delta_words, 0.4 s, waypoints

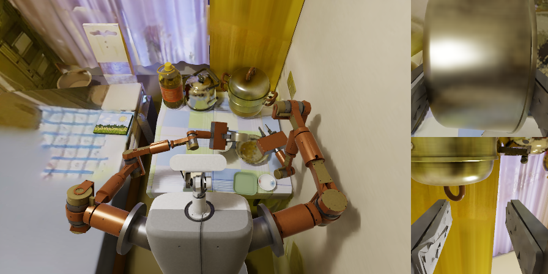R 299 1033 718, -35 0 94, -94 1 -35, 30. L 138 1111 712, 85 48 23, -9 57 -82, 46. Camera 1265, -2 84 54, 100 2 0

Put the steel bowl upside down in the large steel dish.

R right 3 up 1 away 1 tipaway 0 open 1 L right 71 down 26 near 20 tipaway 27 cw 8 tipleft 12 close 5
